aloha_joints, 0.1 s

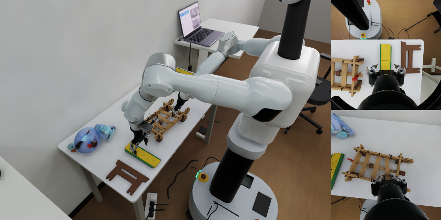R joints 11 65 -75 97 134 -10 66, 477 -20 62, 33 3 -94, 10 -100 0, 23. L joints -46 -59 129 -82 28 -35 14, 483 312 57, 0 0 -100, 2 100 0, 82. Camera -2 800 962, 41 -62 -67, -84 -55 0
[-0.794, -1.025, 2.249, -1.429, 0.492, -0.606, 0.240, 0.98, 0.198, 1.136, -1.306, 1.688, 2.347, -0.171, 1.147, 0.28]

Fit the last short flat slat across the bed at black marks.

[-0.794, -1.025, 2.249, -1.429, 0.492, -0.606, 0.240, 0.99, 0.186, 1.149, -1.295, 1.682, 2.365, -0.115, 1.184, 0.00]
